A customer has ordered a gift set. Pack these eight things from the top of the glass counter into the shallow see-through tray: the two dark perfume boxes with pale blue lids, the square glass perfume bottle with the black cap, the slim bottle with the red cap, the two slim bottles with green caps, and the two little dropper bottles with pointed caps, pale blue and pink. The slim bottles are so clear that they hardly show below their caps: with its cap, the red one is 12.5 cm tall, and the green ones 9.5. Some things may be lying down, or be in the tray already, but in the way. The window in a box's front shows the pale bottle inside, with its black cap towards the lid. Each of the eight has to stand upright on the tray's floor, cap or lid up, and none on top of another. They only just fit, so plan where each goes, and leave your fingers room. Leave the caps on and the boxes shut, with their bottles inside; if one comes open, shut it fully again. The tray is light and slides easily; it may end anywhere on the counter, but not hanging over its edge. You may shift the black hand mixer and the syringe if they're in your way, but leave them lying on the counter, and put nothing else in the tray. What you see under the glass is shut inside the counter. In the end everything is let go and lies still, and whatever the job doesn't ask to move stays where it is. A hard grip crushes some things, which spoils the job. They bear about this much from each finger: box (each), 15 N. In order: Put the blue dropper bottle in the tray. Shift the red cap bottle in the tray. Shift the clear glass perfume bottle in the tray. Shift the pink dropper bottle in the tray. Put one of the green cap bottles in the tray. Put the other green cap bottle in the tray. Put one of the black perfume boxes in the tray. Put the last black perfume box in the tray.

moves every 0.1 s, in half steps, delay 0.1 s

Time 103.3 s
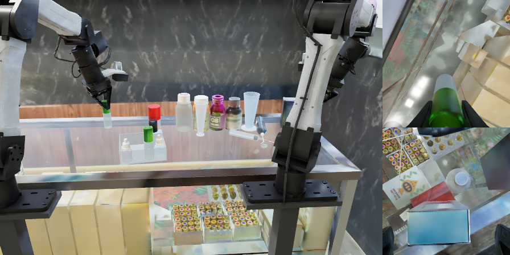C522 R588571467461590518540499591081 L429579484523596516556500417024

L524398428493508501500
L530412405496510501500
L537426396496510501500
L537436396497510500500
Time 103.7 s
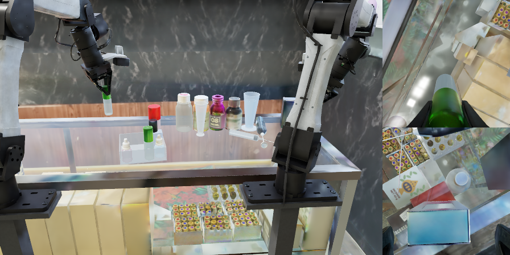C522 R588571467461590518540499591081 L433566479523596515553500415024

L532450395493508501500
L529458395492506503500
L517470418493502501500
L517468418494500503500
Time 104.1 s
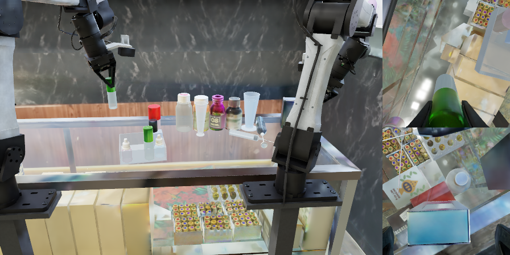C522 R588571467461590518540499591081 L440558467525596513545501411024

L519466414496500501500
L524460405496502501500
L519466417
L524452405496504501500
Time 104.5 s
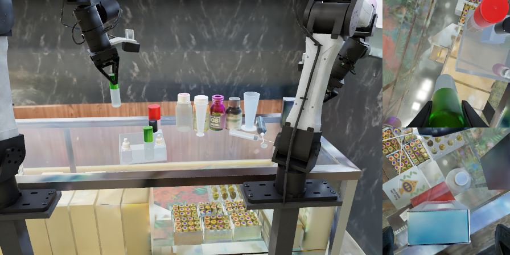C522 R588571467461590518540499591081 L445553458525596512541501409024

L532440390494504503500
L546446387496506501500
L551452396499506499500
L541470414499502499500
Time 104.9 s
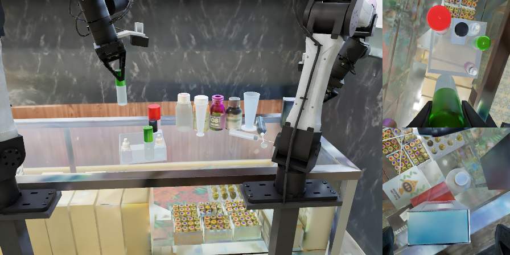C522 R588571467461590518540499591081 L454548444525597508533499406024

L520482444
L510502473501492499500
L504516493503490497500
L504528501504492499500
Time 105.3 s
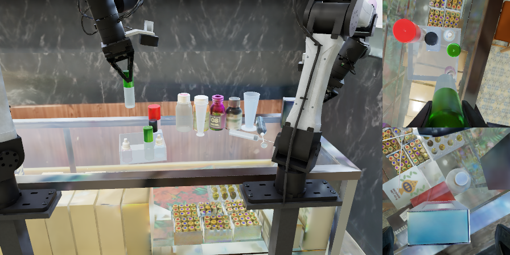C522 R588571467461590518540499591081 L460547436524597505530498405024

L506520503504494496500
L510514507506494494500
L513512510507494493500
L513518507506494494500
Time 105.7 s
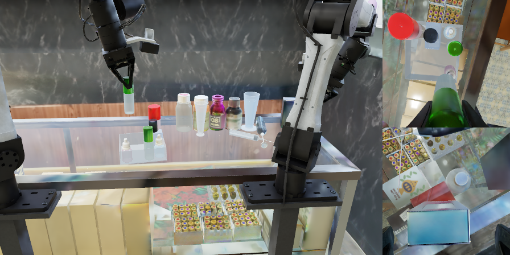C522 R588571467461590518540499591081 L460551436523597505531497405024

L511520506504494496500
L511518506504496496500
L513518507504496496500
L513520507504496496500
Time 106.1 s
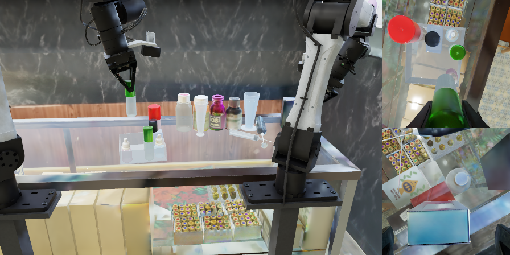C522 R588571467461590518540499591081 L460553437524597505532498405024

L513520504
L510516501
L508512500
L507510501
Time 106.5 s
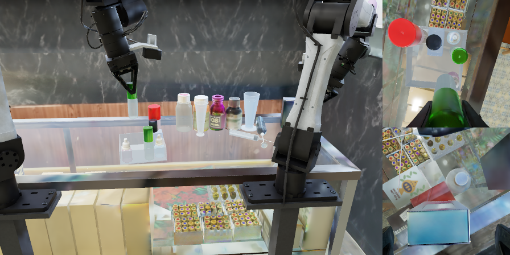C522 R588571467461590518540499591081 L461555438524597506532498405024

L506510500
L504510499
L504506499
hold
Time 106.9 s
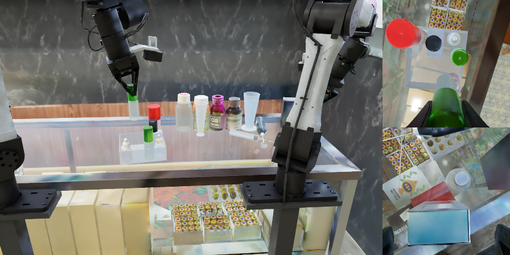C522 R588571467461590518540499591081 L462556438524597506533498405024

L503496500
L500496500
L499496499
L499494499
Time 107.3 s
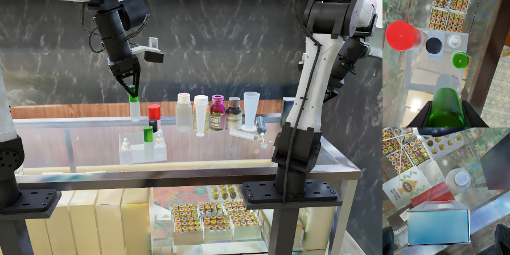C522 R588571467461590518540499591081 L462557438525597507534498406024

L499494499
L499494499
L499494499
L499494499
L499496499
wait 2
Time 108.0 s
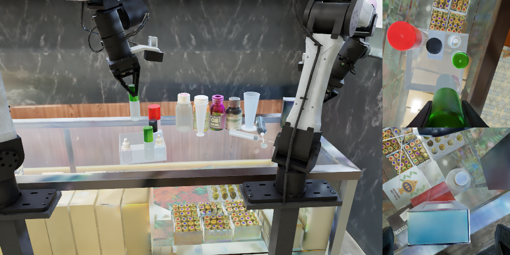C522 R588571467461590518540499591081 L462556438525597508534499406024

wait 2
L500506497
L501512496
L503514494
L504510499
L504504501
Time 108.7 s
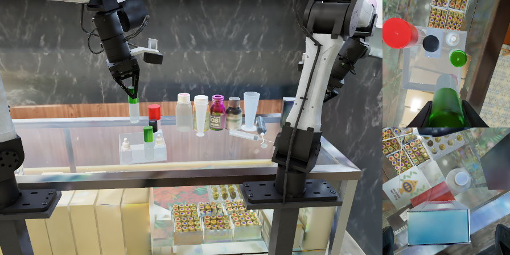C522 R588571467461590518540499591081 L462558437524597507533498406024

L504502504
L503502503
L503502503
hold
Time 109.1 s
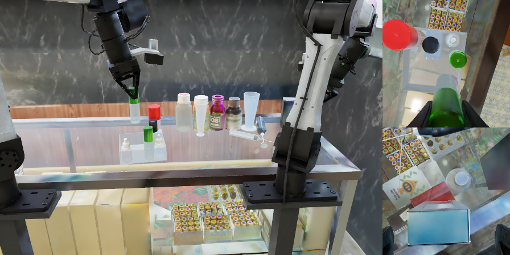C522 R588571467461590518540499591081 L462558437525597507533498406024

L503506503
L503512503
L501514501
L501514501
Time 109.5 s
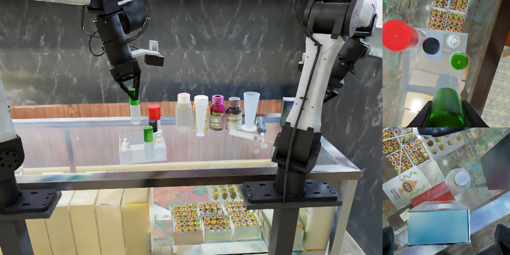C522 R588571467461590518540499591081 L462559437525597507533499406024

L501514501
L501512501
L503512503
L503512503
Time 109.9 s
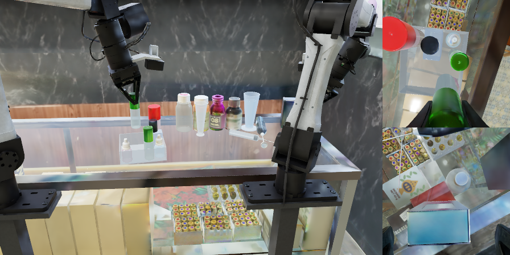C522 R588571467461590518540499591081 L462562437524597507533498406024

L503510503
L503512503
L503514503
L501512501
